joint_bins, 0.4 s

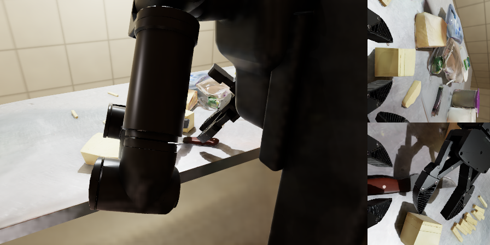R joints -3 -38 43 -144 -49 70 -26, 255 10 39, 39 51 -77, 79 -61 0, 51. L joints 22 22 -9 -123 -2 21 -40, 356 52 51, 51 -76 -42, -83 -56 0, 62. Camera -426 426 504, 79 -40 -47, -45 -89 0

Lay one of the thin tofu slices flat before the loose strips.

53 118 124 148 105 145 195 35 119 124 120 132 124 133 130 152
